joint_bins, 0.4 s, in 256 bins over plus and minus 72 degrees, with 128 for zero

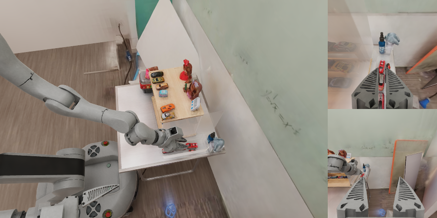R joints -127 4 9 -162 5 -17 5, 338 -274 313, 93 -4 -37, -3 -100 1, 119. L joints 27 -13 26 -66 -30 42 43, 662 -31 77, 67 1 -75, 2 -100 0, 23. Camera 482 -331 963, 11 52 -85, 98 -21 0

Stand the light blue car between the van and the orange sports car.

128 128 128 128 128 128 128 253 133 127 125 106 125 144 138 48
